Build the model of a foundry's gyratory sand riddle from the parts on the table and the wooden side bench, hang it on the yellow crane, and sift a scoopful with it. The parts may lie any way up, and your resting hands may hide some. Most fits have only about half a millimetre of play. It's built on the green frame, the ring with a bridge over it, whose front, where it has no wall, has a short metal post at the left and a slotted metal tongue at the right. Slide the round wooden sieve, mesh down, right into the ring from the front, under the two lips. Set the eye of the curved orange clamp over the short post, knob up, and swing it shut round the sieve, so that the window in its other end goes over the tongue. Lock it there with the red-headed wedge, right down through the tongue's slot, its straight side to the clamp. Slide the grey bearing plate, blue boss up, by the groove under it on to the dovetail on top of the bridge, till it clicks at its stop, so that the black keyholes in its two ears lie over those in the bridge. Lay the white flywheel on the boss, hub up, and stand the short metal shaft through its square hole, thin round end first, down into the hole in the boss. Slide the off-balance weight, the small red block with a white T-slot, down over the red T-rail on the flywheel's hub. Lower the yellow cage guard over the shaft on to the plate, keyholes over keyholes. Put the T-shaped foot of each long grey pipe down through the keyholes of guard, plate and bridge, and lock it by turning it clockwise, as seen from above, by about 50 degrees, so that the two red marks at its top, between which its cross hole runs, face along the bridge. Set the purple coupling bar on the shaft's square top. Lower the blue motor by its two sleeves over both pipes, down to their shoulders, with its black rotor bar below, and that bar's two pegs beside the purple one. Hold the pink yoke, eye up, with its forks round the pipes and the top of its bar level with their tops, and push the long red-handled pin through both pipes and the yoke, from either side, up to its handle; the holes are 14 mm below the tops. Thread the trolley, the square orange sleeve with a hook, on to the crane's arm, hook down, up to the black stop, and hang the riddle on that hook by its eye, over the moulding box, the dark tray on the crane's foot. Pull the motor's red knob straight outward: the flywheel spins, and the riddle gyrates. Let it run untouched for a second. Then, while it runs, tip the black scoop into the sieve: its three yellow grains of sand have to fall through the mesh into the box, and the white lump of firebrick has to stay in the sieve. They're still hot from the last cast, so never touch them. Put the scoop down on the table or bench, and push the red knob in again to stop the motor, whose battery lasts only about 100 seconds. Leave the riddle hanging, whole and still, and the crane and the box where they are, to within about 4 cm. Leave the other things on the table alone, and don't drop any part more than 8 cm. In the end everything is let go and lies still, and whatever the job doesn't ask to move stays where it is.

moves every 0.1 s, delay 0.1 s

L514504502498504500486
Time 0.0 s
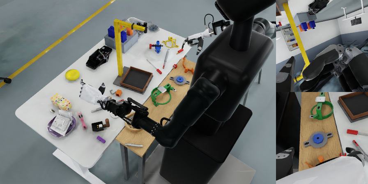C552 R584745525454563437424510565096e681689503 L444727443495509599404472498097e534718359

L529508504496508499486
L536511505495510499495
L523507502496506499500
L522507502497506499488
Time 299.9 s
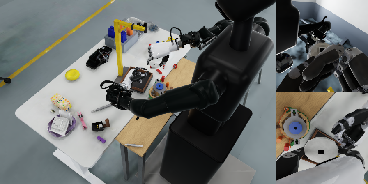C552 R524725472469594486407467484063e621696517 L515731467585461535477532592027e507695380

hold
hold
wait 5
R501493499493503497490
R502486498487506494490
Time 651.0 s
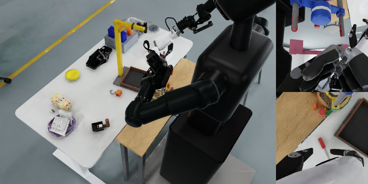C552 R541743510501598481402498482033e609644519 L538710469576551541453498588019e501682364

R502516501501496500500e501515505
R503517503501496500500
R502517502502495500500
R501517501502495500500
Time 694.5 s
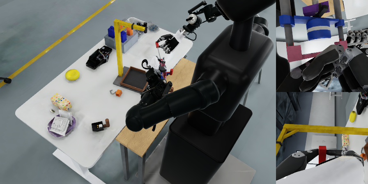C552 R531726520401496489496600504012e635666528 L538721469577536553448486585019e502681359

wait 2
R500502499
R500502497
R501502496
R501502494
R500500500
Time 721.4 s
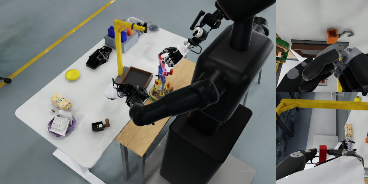C552 R534726492401494490494600504019e627662528 L476766460532565569408504538035e505692370

L494516503498497503500
L494513502498497502500
L495511501498498502500
L496508501
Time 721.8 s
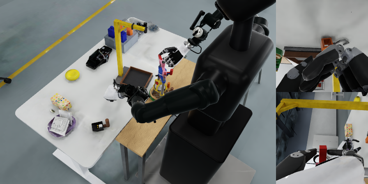C552 R534726492401494490494600504019e627662528 L474772461526569568406502534035e507695375

L496507500499498501500
L496507501
L497507501499498502500
L497507501
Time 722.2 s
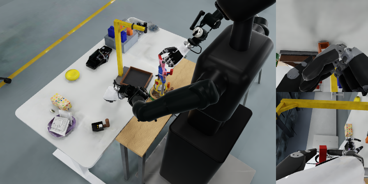C552 R534726492401494490494600504019e627662528 L472775462523570568405501532035e508696377

L498505500e499498506
L498501499e498496504
L498498501
L498498500
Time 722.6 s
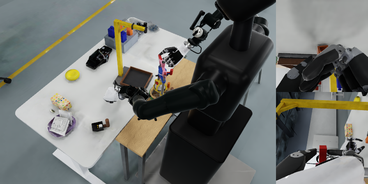C552 R534726492401494490494600504019e627662528 L472777462522570567405500531035e508697379

L498499500
L498499500
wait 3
L501504502
L502507506
L505510509
L505510509
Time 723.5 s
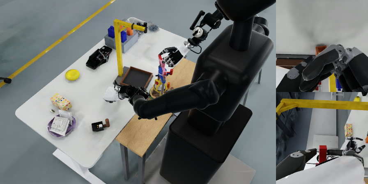C552 R534726492401494490494600504019e627662528 L472778464522570568405500531035e509697381

L505510508
L506510509
L505507505499500499462
L503503502499500499462
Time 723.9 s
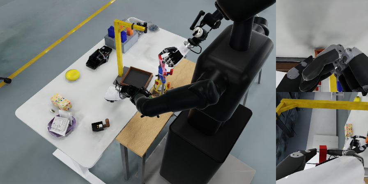C552 R534726492401494490494600504019e627662528 L473781467522571567405500531031e511700385

L501501500500500500478
L502501500500500500478
L502501500500500500478
L502492501
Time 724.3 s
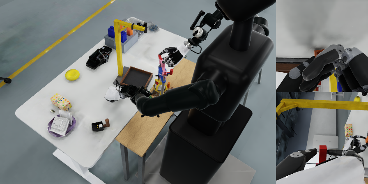C552 R534726492401494490494600504019e627662528 L473781467522571567405500531026e511700385

L502482500
L499474501
L499473501
L499484501
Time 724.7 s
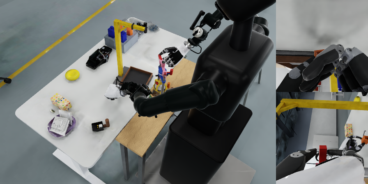C552 R534726492401494490494600504019e627662528 L474775467522571567405500531026e509696383

L499494501
hold
hold
L508484496500507499490
L515470492499515498490
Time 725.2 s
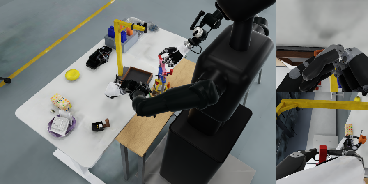C552 R534726492401494490494600504019e627662528 L474771467524571567406500533026e506693381

L516462490499517499490
L518461490500517499490
L519461490500518498490
L517461490499518498490
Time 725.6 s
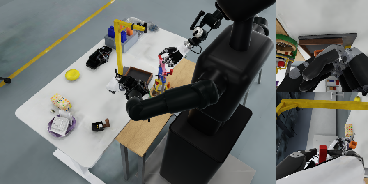C552 R534726492401494490494600504019e627662528 L482757463541571558416504555026e501683370

L517460491499517499490
L517460491500517499490
L518460490500517498490
L517460490500517498490
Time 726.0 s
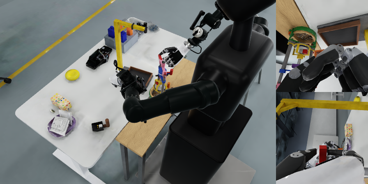C552 R534726492401494490494600504019e627662528 L490742458556570544433507574026e499671362

L517460491500517499490
L516460491500517499490
L517460492500517499490
L517460492500517499490
